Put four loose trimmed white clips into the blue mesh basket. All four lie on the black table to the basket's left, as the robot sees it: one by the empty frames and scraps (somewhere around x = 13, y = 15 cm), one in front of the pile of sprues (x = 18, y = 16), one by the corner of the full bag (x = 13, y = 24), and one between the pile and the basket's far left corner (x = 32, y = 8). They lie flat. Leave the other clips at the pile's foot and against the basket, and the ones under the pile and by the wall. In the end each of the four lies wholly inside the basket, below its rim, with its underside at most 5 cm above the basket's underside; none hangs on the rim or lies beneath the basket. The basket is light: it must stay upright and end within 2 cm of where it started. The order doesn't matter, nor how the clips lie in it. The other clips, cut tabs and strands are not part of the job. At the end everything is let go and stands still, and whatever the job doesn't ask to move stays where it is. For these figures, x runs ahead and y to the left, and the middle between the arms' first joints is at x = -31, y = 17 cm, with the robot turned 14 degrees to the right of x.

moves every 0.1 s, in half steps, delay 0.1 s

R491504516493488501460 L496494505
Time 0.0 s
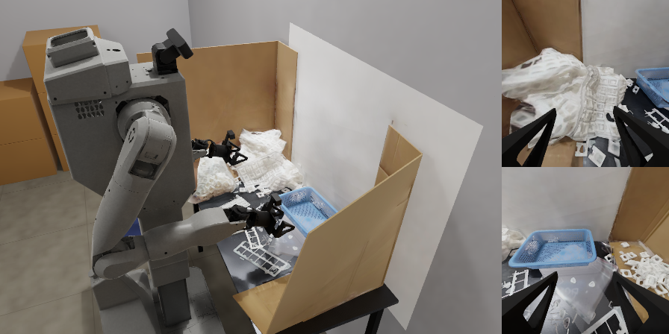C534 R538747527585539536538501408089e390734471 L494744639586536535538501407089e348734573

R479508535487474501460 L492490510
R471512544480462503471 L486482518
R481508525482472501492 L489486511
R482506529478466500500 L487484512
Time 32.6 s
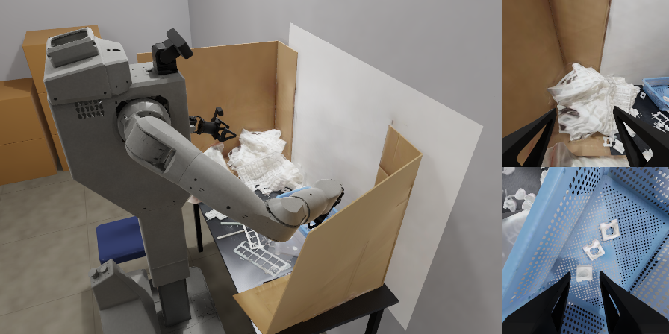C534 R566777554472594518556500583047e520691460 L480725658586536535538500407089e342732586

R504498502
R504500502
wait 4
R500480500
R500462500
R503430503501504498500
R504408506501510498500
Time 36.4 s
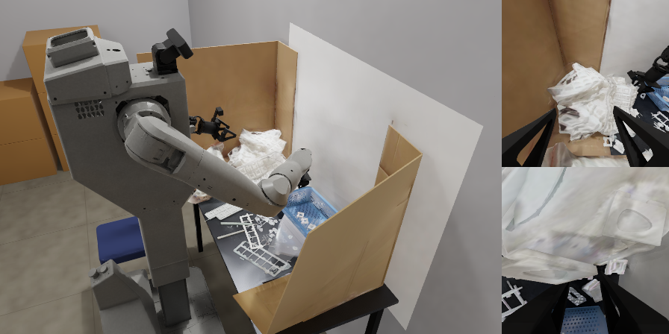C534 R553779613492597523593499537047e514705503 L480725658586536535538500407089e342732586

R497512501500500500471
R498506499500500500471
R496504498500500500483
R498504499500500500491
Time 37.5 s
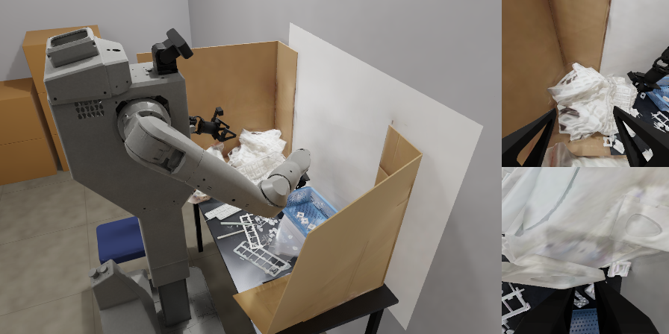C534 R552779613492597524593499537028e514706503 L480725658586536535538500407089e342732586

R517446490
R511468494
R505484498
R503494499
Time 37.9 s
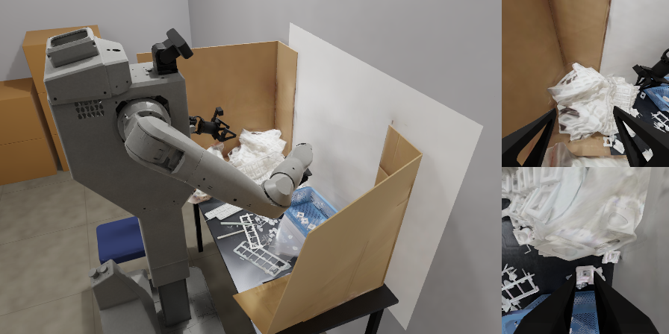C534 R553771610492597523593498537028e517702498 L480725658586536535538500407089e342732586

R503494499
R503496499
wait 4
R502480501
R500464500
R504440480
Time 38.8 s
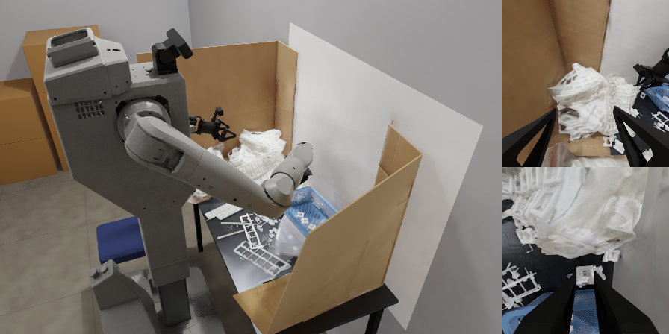C534 R553770610492597523593499537027e517702498 L480725658586536535538500407089e342732586

R506428459
R515450411
R521480375
R517526367
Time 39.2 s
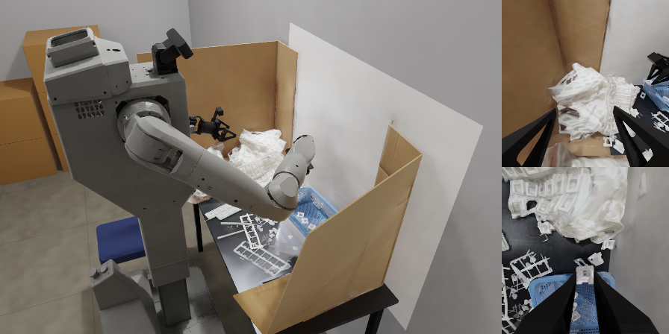C534 R554756602493597525593498537027e521698487 L480725658586536535538500407089e342732586

R510566368e469524395
R498596419
R490608466
R483582504
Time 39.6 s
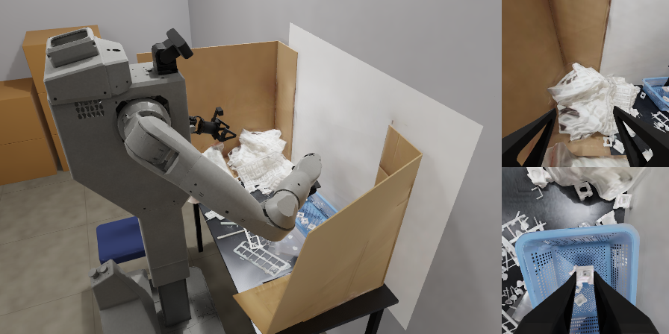C534 R558767580493597523594498535027e517700470 L480725658586536535538500407089e342732586

R485556511
R493528508502498501521
R500512504500498500521
R499504502500498500515
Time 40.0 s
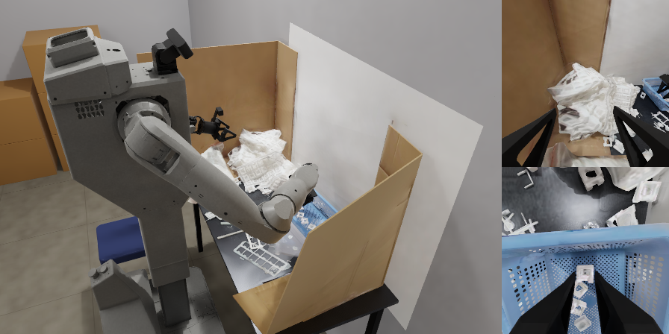C534 R556777582491597523593499537038e514705473 L480725658586536535538500407089e342732586

hold
hold
R498502504
R497502501
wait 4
R500486500
R500470500
R500446500
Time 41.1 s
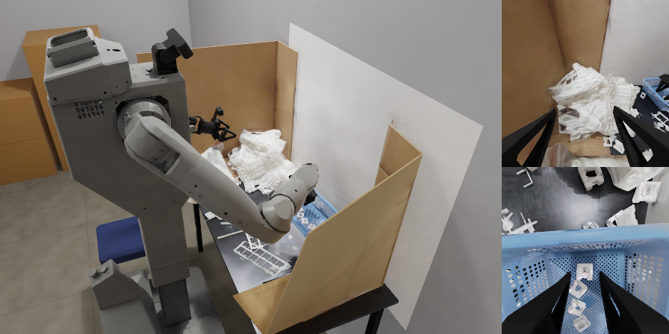C534 R556777582491597523593499537047e514705473 L480725658586536535538500407089e342732586

R505424498
R510416496
R512416496
R508436497501502498540
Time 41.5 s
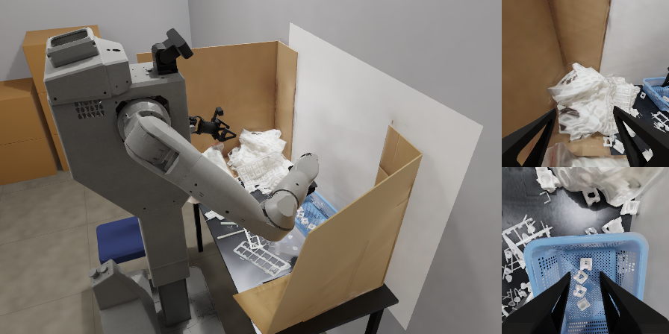C534 R555763582491597523593499538047e518700471 L480725658586536535538500407089e342732586

R503454497500502500540
R502478496500502500531
R502490496500502500511
hold
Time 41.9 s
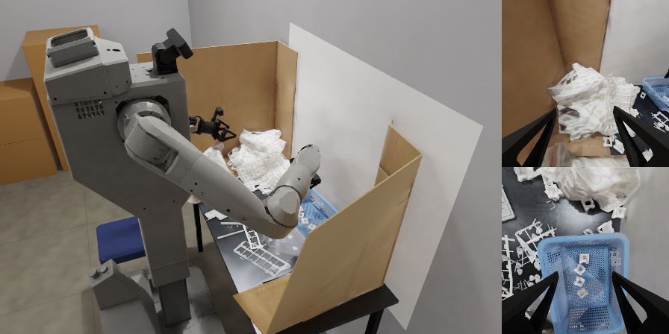C534 R556756582492597524593498537088e520697469 L480725658586536535538500407089e342732586

hold
hold
hold
hold
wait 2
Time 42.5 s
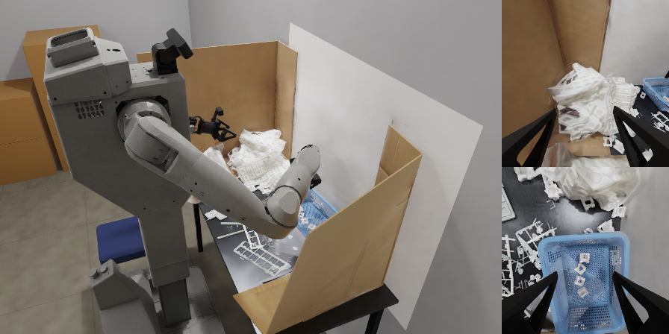C534 R556755582492597523593499537089e520696469 L480725658586536535538500407089e342732586

hold
hold
hold
hold
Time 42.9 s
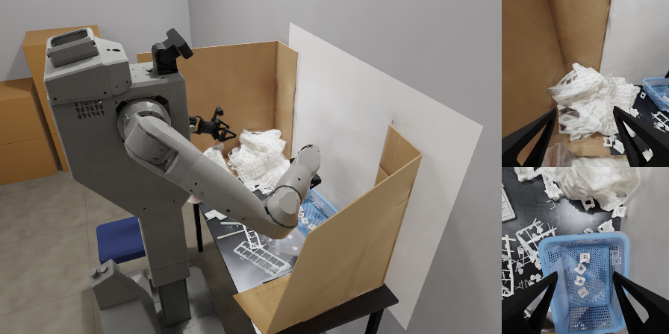C534 R556755582492597523593499537089e520696469 L480725658586536535538500407089e342732586

hold
hold
hold
hold
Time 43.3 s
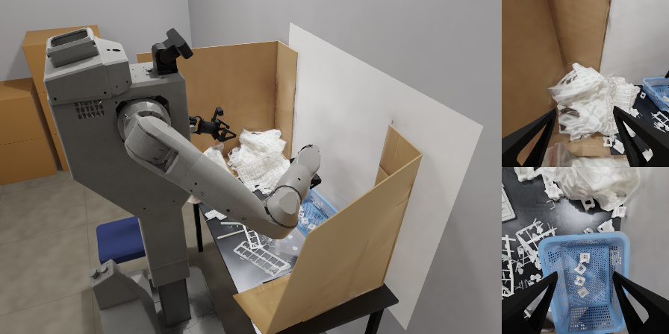C534 R556755582492597523593499537089e520696469 L480725658586536535538500407089e342732586

done
